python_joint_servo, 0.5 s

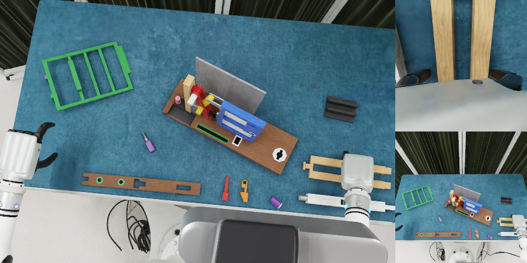R joints 15 -79 16 -95 -44 56 -55, 358 -408 17, 0 -1 -100, 100 -5 1, 78, tips -8 55 134, -8 149 141, -15 90 84, -33 89 79, -52 94 76. L joints -3 -67 -3 -88 92 86 3, 338 399 201, 52 -32 -79, 83 1 55, 73, tips -7 48 137, -7 138 145, 6 84 87, 23 85 82, 42 91 79. Camera 202 15 1118, 21 2 -98, 10 -99 0
right.servo_j([0.261, -1.383, 0.271, -1.660, -0.776, 0.976, -0.962])
right.gripper.move(0.078)
right.move_thumb(-0.008, 0.055, 0.134)
right.move_index(-0.008, 0.149, 0.141)
right.move_middle(-0.015, 0.090, 0.084)
right.move_ring(-0.033, 0.089, 0.079)
right.move_little(-0.052, 0.094, 0.076)
left.servo_j([-0.059, -1.171, -0.058, -1.536, 1.609, 1.499, 0.047])
left.gripper.move(0.073)
left.move_thumb(-0.007, 0.048, 0.137)
left.move_index(-0.007, 0.138, 0.145)
left.move_middle(0.006, 0.084, 0.087)
left.move_ring(0.023, 0.085, 0.082)
left.move_little(0.042, 0.091, 0.079)

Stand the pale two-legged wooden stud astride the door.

right.gripper.move(0.019)
right.move_thumb(-0.008, 0.060, 0.134)
right.move_index(-0.008, 0.145, 0.141)
left.gripper.move(0.078)
left.move_thumb(-0.007, 0.049, 0.137)
left.move_index(-0.007, 0.137, 0.145)
